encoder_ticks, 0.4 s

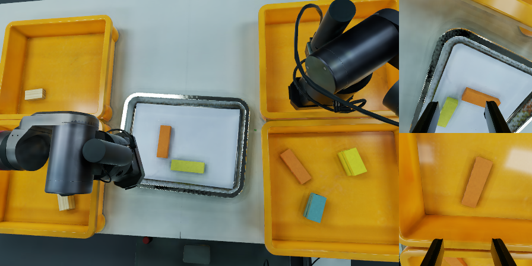R joints -47 -74 45 -95 -71 68 -61, 335 -356 96, 1 1 -100, 6 -100 0, 53. L joints -58 37 -67 -122 43 97 -110, 191 58 95, 0 0 -100, 94 33 0, 53. Camera 154 -198 720, 17 16 -97, 3 -99 -15
1519,1205,2561,966,1235,2817,1356,53,1390,2467,1289,660,2533,3148,792,53

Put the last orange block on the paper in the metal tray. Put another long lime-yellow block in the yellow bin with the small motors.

1696,1096,2552,700,1350,2742,1342,54,1549,2733,1404,541,2552,3037,708,54
